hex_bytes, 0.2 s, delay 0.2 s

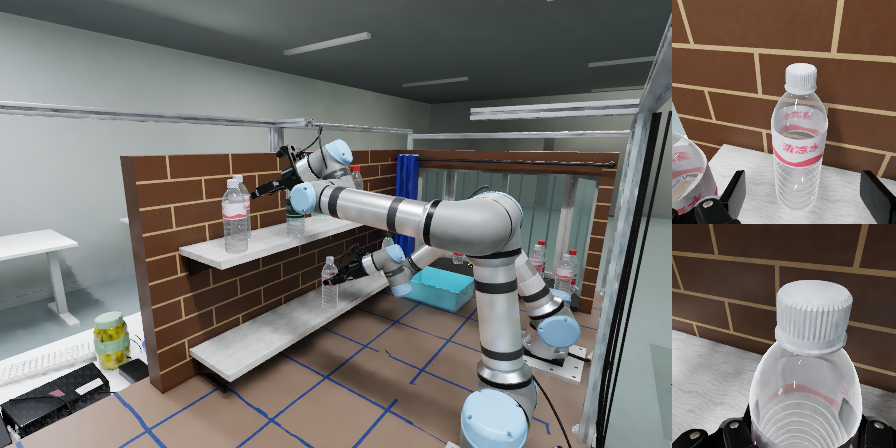R -33 540 1339, -87 43 24, 27 0 96, 65. L -239 157 1099, -84 42 35, 39 0 92, 88. Camera 774, 0 22 97, 100 0 0

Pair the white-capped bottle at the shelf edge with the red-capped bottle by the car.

84A7F85F0800800800B76800800800800800800000
